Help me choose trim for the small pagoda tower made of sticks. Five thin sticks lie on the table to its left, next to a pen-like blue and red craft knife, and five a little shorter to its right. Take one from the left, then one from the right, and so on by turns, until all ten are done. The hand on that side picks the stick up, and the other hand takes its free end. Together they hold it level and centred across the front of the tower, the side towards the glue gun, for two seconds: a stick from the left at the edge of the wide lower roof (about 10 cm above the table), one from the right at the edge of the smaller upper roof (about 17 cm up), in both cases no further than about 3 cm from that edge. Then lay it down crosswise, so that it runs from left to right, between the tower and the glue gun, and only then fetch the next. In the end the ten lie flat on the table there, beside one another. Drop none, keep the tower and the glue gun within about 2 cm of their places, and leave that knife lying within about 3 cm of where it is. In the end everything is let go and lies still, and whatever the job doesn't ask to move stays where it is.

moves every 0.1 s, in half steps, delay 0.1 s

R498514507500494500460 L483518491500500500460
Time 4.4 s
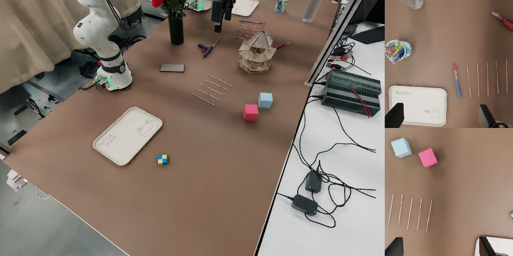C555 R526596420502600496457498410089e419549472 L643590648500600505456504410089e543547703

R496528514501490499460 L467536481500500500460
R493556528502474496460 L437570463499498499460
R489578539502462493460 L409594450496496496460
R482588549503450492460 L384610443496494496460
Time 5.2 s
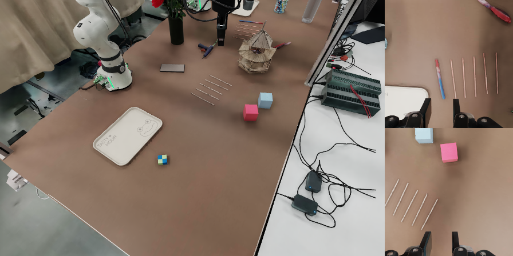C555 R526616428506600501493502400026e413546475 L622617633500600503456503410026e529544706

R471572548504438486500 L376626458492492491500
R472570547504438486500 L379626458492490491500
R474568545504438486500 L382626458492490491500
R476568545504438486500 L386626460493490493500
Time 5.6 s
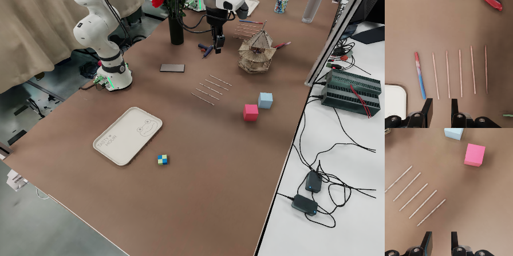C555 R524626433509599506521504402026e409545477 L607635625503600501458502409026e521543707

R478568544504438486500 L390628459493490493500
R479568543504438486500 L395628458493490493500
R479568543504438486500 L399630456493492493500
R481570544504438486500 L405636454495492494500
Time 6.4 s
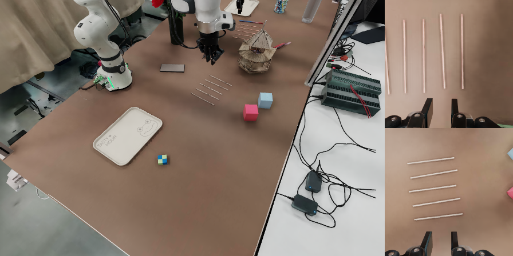C555 R519651446511598518577504436026e408545478 L576679612510599498463502407026e526545699

R491562532502464490500 L450636462
R494548524500474492500 L465610470
R499536520500480492500 L477586475
R501524516502486493500 L491558478
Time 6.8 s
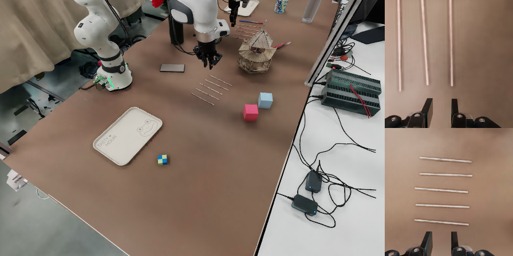C555 R518659450510597521585503448026e410545477 L570696609509600497463501407026e537548691

R501518513500490494500 L500538479
R502510509500494494500 L504518480
R503506506500496494500 L502508482
R504502504500496494500 L502500485
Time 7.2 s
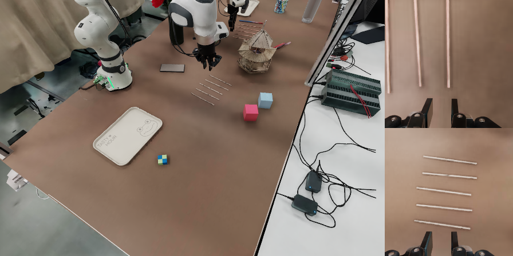C555 R517662451509597522588502452026e411545477 L569702608508600497463501407026e542551687

R504500504 L501498486
R504500504 L501498486
R504500504 L502498487
L501500489
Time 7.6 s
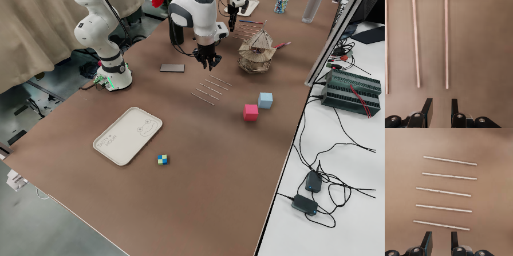C555 R518662451510597522588501453026e411545477 L569702608509600497464500407026e542551686

L500500494
L500502497
hold
R497496500
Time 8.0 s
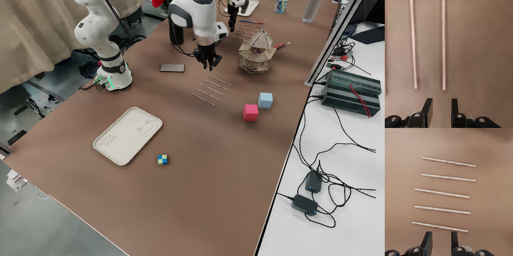C555 R518662452511597522589500454026e411545477 L569702607509600496464500407026e542551686

R497496500
R497496500
R497496500
hold
hold
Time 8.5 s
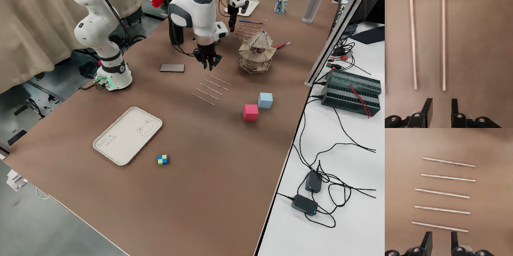C555 R518662452512597522589500454026e410545478 L569702607509600496464500407026e543552686

hold
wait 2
L513510494
L528518489
L532534485
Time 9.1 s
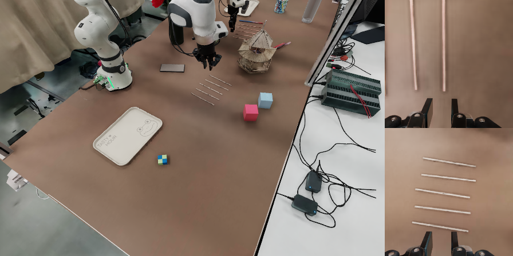C555 R518662452512597522589500454026e410545478 L570703606510599496464500407026e544552685

L533548483
L522552486
L511548488
L503538489
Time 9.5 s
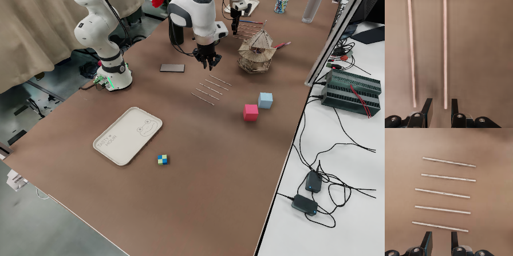C555 R518662452512597522589500454026e410545478 L575709605510599496464500407026e548556682

L500528492
L500516492
L500510494
L502506496
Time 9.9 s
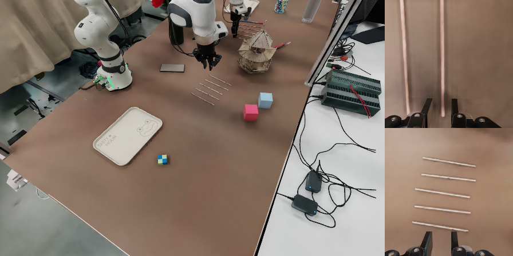C555 R518662452512597522589500454026e410545478 L575712605509600497464500407026e551558679

L503506497
L503506497
L501506499
L500506497
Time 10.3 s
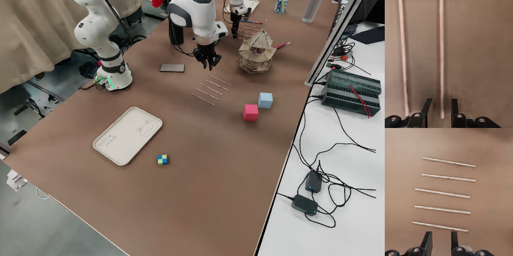C555 R518662452512597522589500454026e410545478 L575713605509600497464500407026e551558678

L500506497
L500506497
L500508497
L500508497
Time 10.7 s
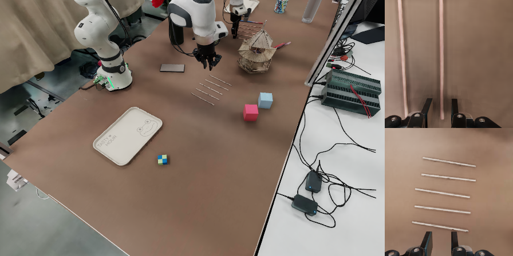C555 R518662452512597522589500454026e410545478 L575714605509600497464500407026e551559678

L500508497
L500508497
L500510497
L500510497
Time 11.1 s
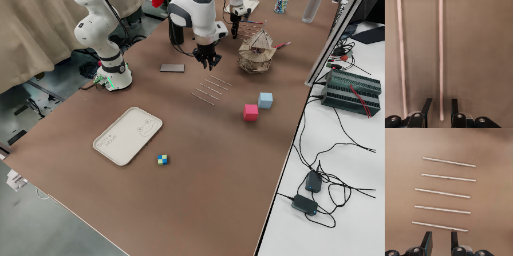C555 R518662452512597522589500454026e410545478 L575714604509599496464500407026e551559678

L499510499
L500510500
L500510500
L500510500
L500510500
L499510501
L499510501
L499504501
L499498501
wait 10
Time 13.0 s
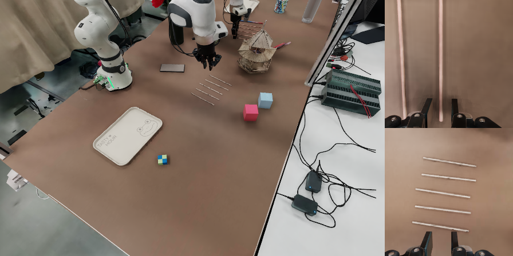C555 R518662452511597522589500454026e410545478 L575714604510599496465500406027e551559677

hold
hold
hold
hold
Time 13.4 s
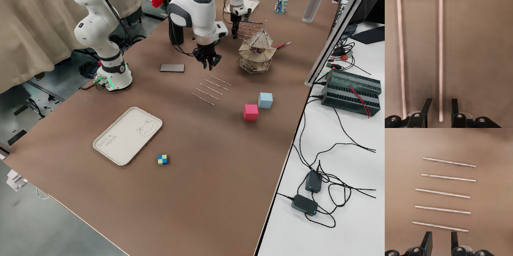C555 R518662452511597522589500454026e410545478 L575714604509600496464499407027e552559678

hold
R503504506 L499498501501500499473
R508508512 L500498503501500499473
R515512529501502499500 L500498503501498499476
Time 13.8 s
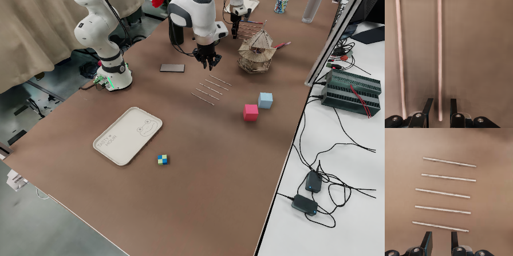C555 R518662452511597522589500454026e410545478 L575714604509600496464499407014e552559678

R525514542 L500500503501498499486
R536518561504502496500 L491482505501502499495
R546520572506504495500 L481462506501506499500
R552524579507504493500 L474444504503526494500
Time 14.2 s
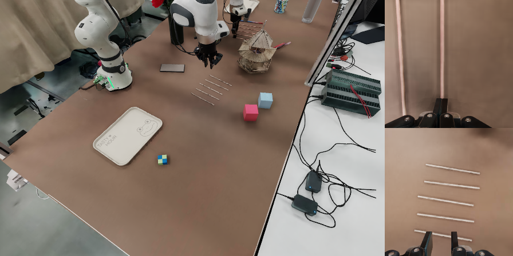C555 R521664460511596525589502455026e413546478 L573713604508600496463500407004e551558678

R554526581506504492500 L471428504503546492500
R557526581508504490500 L476424503502562487497
R557526581508506490500 L480426502504570486497
R557524581509506492500 L486434499504574486497
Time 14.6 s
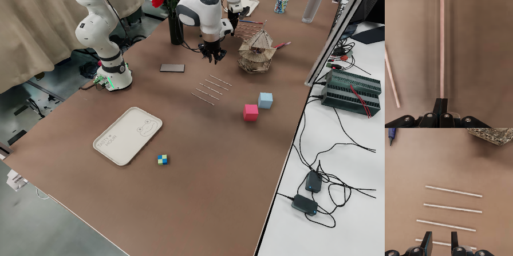C555 R526667471513595529589502455026e416547479 L569707601509599495443501418004e548556681

R557524581509506492500 L488442495504574486497
R557524581509506492500 L491450490504574486497
R557526581510506491500 L492456485504576486497
R557526581510506491500 L494460481505576485497
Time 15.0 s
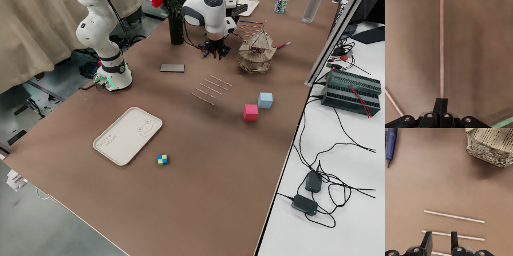C555 R534671486516592535589502454026e422549480 L565699597512599491414506450004e544552684

R557526581508504490500 L498464477505576485497
R557528578508504490500 L503466470505576485497
R558528580508504490500 L508466464504578483497
R558528580506504492500 L512468457502578485497
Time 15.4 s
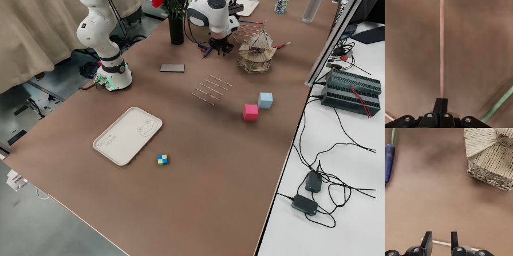C555 R540674497518590539589502454026e428551481 L563696594513598488402511482004e543552685

R558528580506504492500 L514472453504578486497
R555528577505506493500 L516476446504578486497
R553528574503506494500 L516482437504578486497
R549526563502506496500 L525486411503564489497
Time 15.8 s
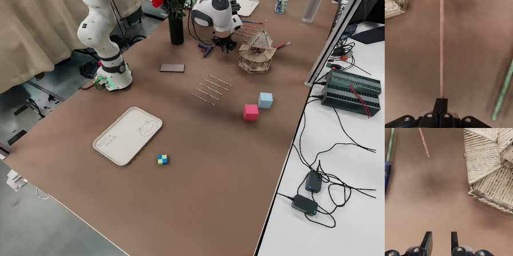C555 R547677509520589542589501454026e434555482 L564691587514598484404518522004e544552685

R544522555500506497500 L533488384503548492497
R537520542500506497500 L543492375502530496497
R532518533 L549500372501516499497
R526518523 L545508395501508501497
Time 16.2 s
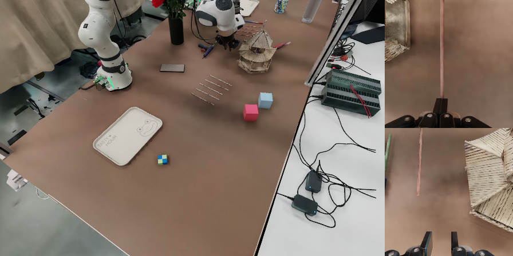C555 R552681519521588543588502453026e440559484 L569687571514597481413521544004e551557680

R523516517 L543512416
R522528518 L537514440
R522538518 L532512455
R520544519 L524510470502504496497
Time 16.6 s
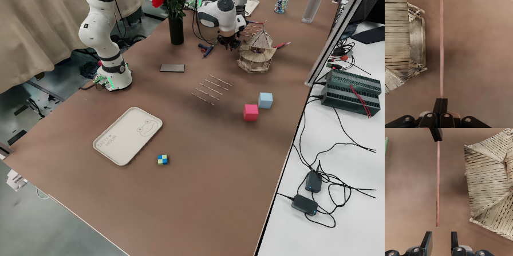C555 R554684522521588543588502453026e443561485 L573688562511598481413519545004e557563675

R519544518 L517506480502504493497
R518536514 L513504488502502493497
R518528511 L513504491502502493497
R515516505 L513502494502502493497
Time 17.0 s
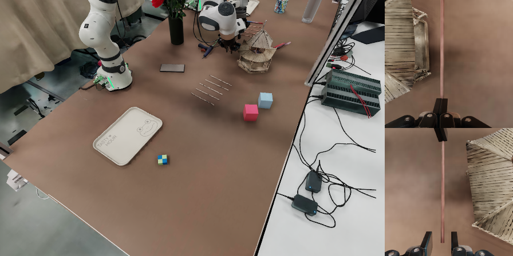C555 R555689524521588543588502453026e446564485 L573689560511598481413519546004e558565674

R513506502 L516504494502502493497
R510502499 L512504495
R507500499 L507502496
R507500499
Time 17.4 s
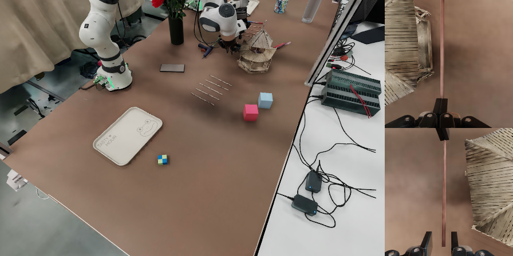C555 R556691525521588543588502453026e447565485 L575689560513597482414521547004e557565673

R504502499
hold
hold
R497502497
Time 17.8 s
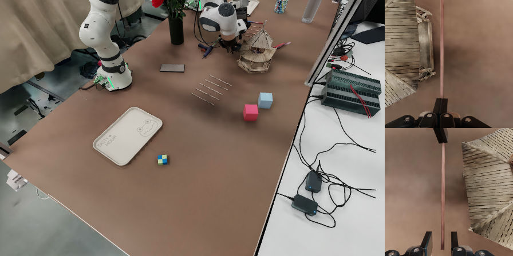C555 R557690525522588542588501452026e447566485 L575689559514597482414521547004e557565673

R496502496
R494500497
R494500497
R496498498
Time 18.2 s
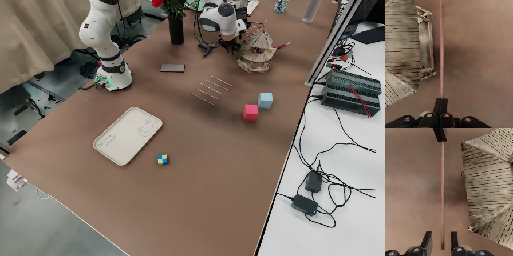C555 R557691525523588542588500452026e448566485 L575689559514597482414521547004e557565673

R497498497
R499496499
R499496499
R497496500
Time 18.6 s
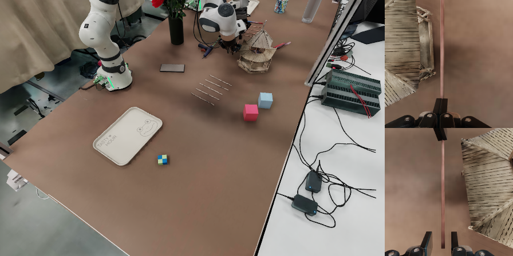C555 R557691525523588542587500452026e448566485 L575689559514597482414521546004e557565673

R499496501
hold
hold
hold
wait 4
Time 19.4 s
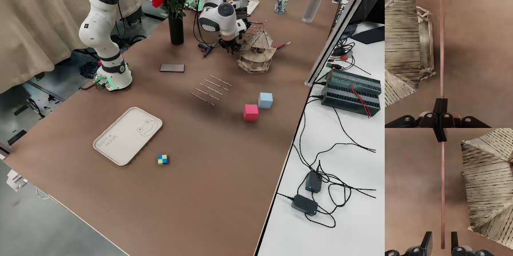C555 R557691525523588542588500452026e447566485 L575689559514597482414521546004e557565673

hold
R501500499500500500473
R503500497500500500473
R504500496500500500475
R504500496500500500485
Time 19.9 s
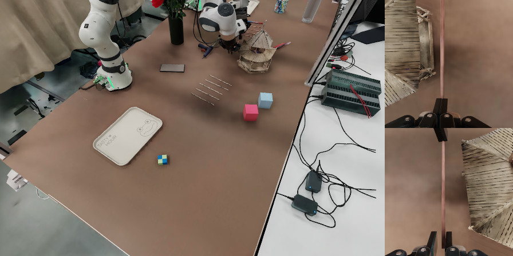C555 R557691525523588542588500452010e447565485 L575689559514597482414521546004e557565673

R507500496500500500495 L504500499
R512500495 L509500498
R516500491 L513500494
R522500488 L519500491
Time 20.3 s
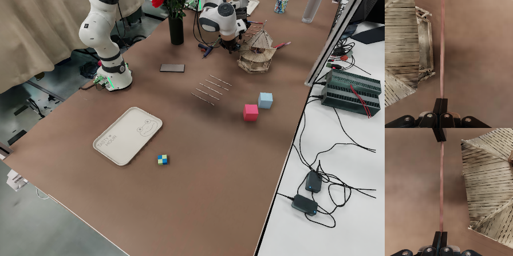C555 R557690525523588541588500452004e447565485 L575689559514597482414521547004e557565673

R525502489 L520500490
R525504489 L523502490
R520506490 L519504491
R517508492 L516506494
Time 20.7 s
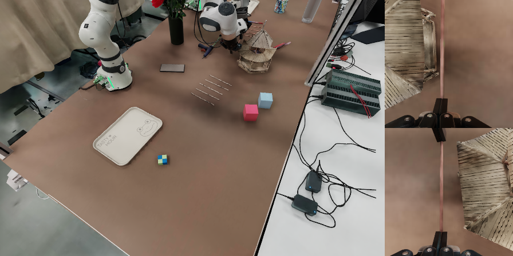C555 R558689523524588541588499452004e447565485 L576688558514597481414522546004e558566673

R514510495 L514508495
R514510498 L514508498
R514510498 L514508498
R511510498 L513508499
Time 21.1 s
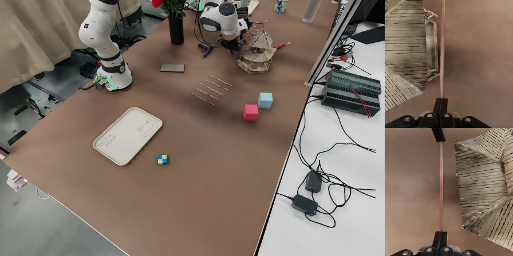C555 R559690523524588541588499452004e448566485 L577688558514597481414521546004e558566672

R510508499 L508506500
R506504500 L506502500
hold
hold
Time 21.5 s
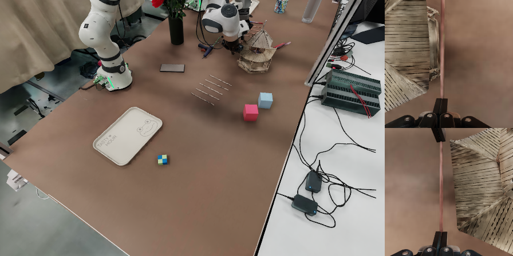C555 R560691523523588542587500452004e449567485 L579689558514597482414521546004e559567672

L496498501
L496498501
L496498501
L496498501
L496498501
L496498501
L496498501
L496498501
L496498501
L496498501
L496498501
L496498501
L496498501
L496498501
L496498501
L496498501
L497498503
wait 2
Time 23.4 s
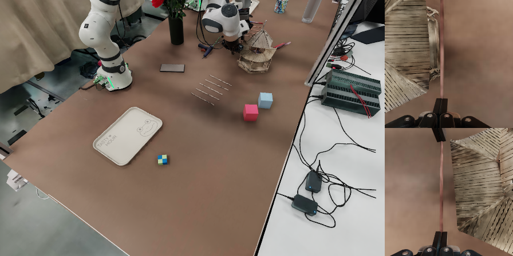C555 R560691523523588542588500452004e449567485 L578689558514597482414521547004e559567672

hold
hold
hold
hold
R500502497500500500514
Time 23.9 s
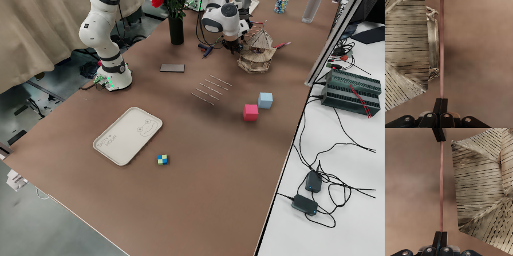C555 R560690523523588542588500452004e449567485 L578689558514597482414521547004e559567672

R500502497500500500510
R500502497500500500509
L502498496
L503496494
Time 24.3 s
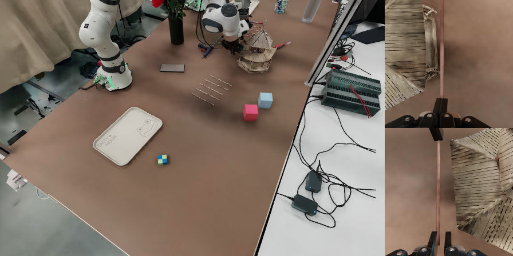C555 R560691522523588541588500452013e449567485 L578690558514597483414520547004e559567672

L503496494
L503496494
L503496494
L503498494
L502500496
R485496486500502500500 L502500496
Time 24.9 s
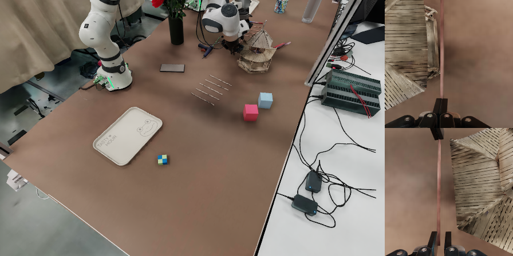C555 R560691522523588541588500452013e448566484 L578689558514597482414521547004e558567672

R473494470501504501500 L502502496
R460490458500526506500 L502502496
R452486452498546510500 L502502496
R448484458496562514500 L482506510
R446484467496572517500 L462512526500498503497
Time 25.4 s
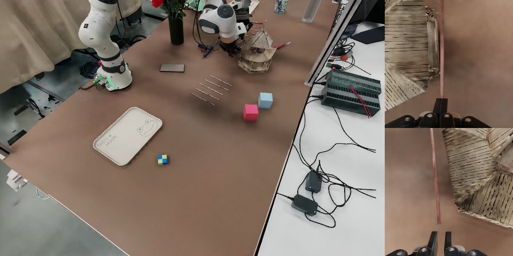C555 R555691515525590537578504437013e445563485 L578689558514597482414521547004e558566672

R449486473496576517500 L425528557505500512497
R450488478495578518500 L392542586512500519497
R452492476495578518500 L380558606514500525497
R455492476493578517500 L381572615517500528497
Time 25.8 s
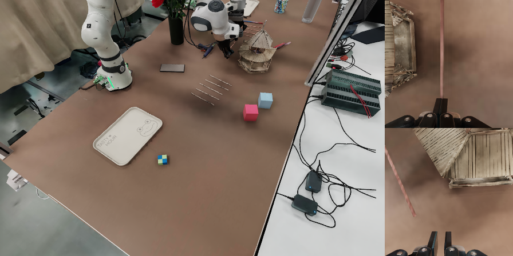C555 R549690512527593526552509415013e440559489 L567694564507599485412513547004e558566673

R456494478493578517500 L405578601512500522497
R457496479493578517500 L426578582508502515497
R457498482495578515500 L452568554502502509497
R457500485496578517500 L470560532
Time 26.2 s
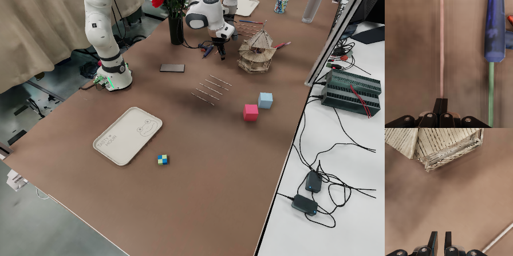C555 R542690509526596512514509401013e435556495 L552704577496600491412501547004e558565674

R455502486496578517500 L486548518
R453502486496578520500 L493540507
R448506487496576520500 L494530503
R447510489496576520500 L494522500
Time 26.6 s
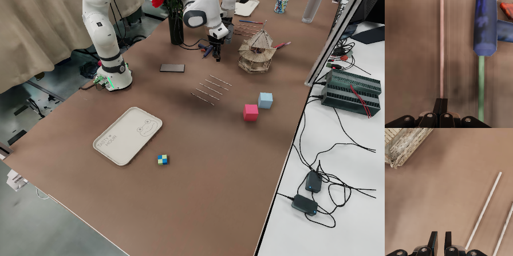C555 R535692507519598500469506405013e431555500 L550711580494599491411499547004e560567673

R448518490496568517500 L496518498
R449524492495558515500 L499516499
R459532494497538511500 L499514499
R469540493495522507500 L499514499
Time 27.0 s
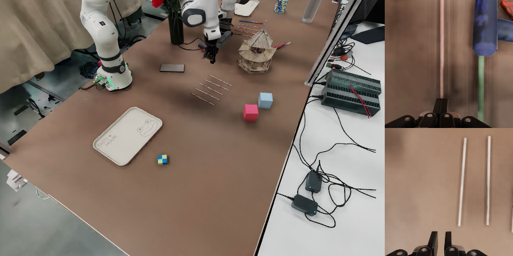C555 R527695506510599495441502419013e430555503 L550712581494599491411499547004e560568672

R483538493496510504500 L497514497
R496534496496506501500 L497514497
R506524500 L496512498
R511514503 L497508497
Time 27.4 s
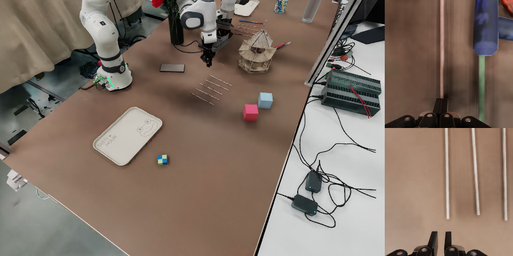C555 R523700505507600493438499422013e431556504 L550713581495599491412500547004e560568672

R514508506 L500502497
R512504508 L503500497
R512504508 L503498497
R512504508
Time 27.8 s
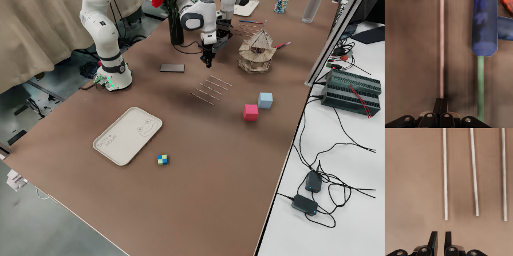C555 R523700505507600493438499422013e432556504 L549713580495599491412500547004e560569671

R511504506
R510504505
R510502502
R508502500
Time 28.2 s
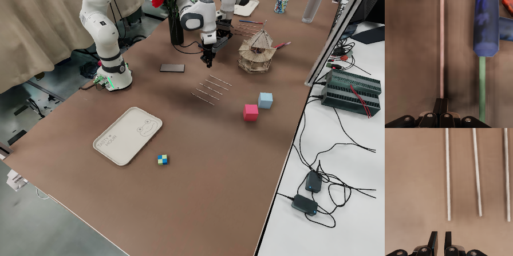C555 R524701506508599493437499422013e432556505 L550713580495599491412500547004e560569671

R506500500
hold
hold
hold
